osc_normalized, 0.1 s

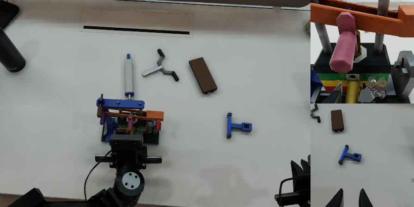R 284 -287 211, 81 14 -57, 17 -99 0, 19. L 387 74 52, 97 2 -25, 2 -100 0, 22. Camera 149 0 765, 42 2 -91, 5 -100 0

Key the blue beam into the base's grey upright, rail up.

[0.000, 0.000, 0.000, 0.000, 0.000, 0.000, 0.58, -0.024, 0.005, 0.005, 0.000, 0.000, 0.000, 0.49]
